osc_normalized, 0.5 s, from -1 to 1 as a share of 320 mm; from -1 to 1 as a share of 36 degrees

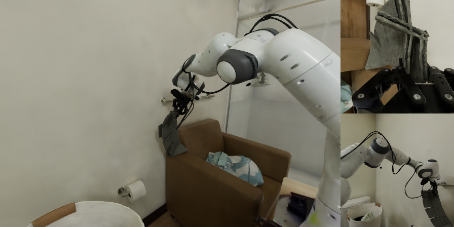R 772 -267 206, 52 3 -85, 86 -4 52, 36. Camera 131 530 458, 64 -73 -24, -75 -66 1

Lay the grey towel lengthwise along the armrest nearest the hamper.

[-0.001, -0.002, 0.000, 0.003, -0.004, -0.006, 1.00]
